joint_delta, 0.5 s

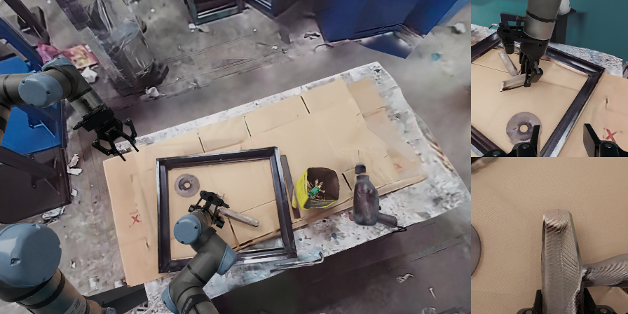R joints -30 -114 -112 -39 73 73, 466 3 32, 30 -7 -95, -25 -97 -1, 40. L joints -74 -121 -63 -130 63 154, 566 281 265, -47 -60 -64, -79 61 1, 45. Camera 352 -117 1098, 32 7 -95, 22 -98 0

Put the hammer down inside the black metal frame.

R500487496517500500460 L500500500500500500501
